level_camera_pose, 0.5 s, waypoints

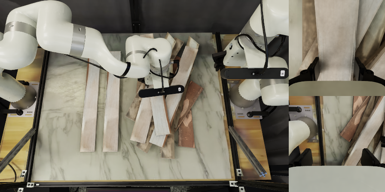R 299 654 346, 0 100 0, -100 0 0, 88. L 44 870 379, -2 100 0, 99 2 14, 65. Camera 954, -1 94 34, 100 1 0
R575664337500600500400500500088 L511718345498600500599502514065

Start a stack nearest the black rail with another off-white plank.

R575663337500600500400500500088 L488708342499600500599501512054
